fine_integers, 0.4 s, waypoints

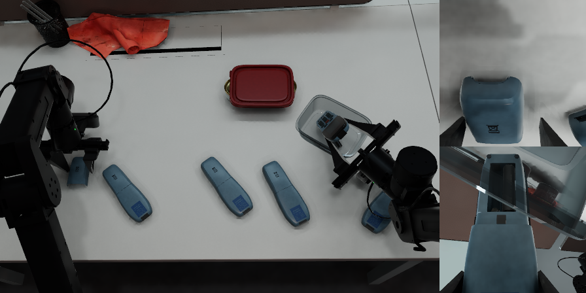R 424 -161 107, 79 58 -20, -60 65 -46, 52. L 369 415 21, -34 0 -94, -1 -100 0, 55. Camera 13 8 882, 43 9 -90, 5 -100 -8
42373,-16126,10684,-9478,14947,1033,5197,36863,41502,2073,30923,-100,-5476,5500

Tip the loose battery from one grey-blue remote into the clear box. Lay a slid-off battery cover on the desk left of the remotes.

43092,-16776,11774,-9055,14735,537,1103,36859,41519,2056,30919,-110,-5479,5458
